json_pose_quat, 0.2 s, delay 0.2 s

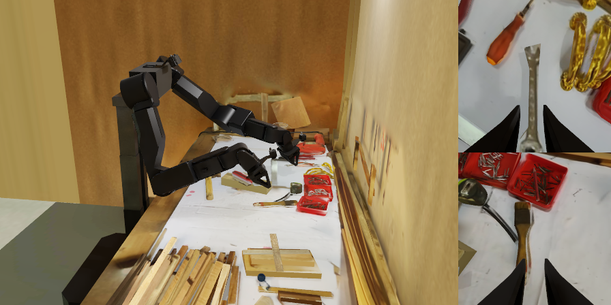R 507 -253 106, 60 11 -79, 19 -98 1, 21. L 620 132 51, 37 28 -89, 57 -82 -2, 25. Camera 539 -1823 807, -11 93 -34, 99 12 0
{"right": {"position": [0.507, -0.253, 0.106], "rotation": [0.028, -0.942, -0.093, -0.322], "gripper": 0.021}, "left": {"position": [0.620, 0.132, 0.051], "rotation": [0.081, -0.928, -0.287, -0.223], "gripper": 0.025}}

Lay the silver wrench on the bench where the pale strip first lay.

{"right": {"gripper": 0.023}, "left": {"position": [0.582, 0.168, 0.085], "rotation": [0.064, -0.937, -0.233, -0.254], "gripper": 0.000}}
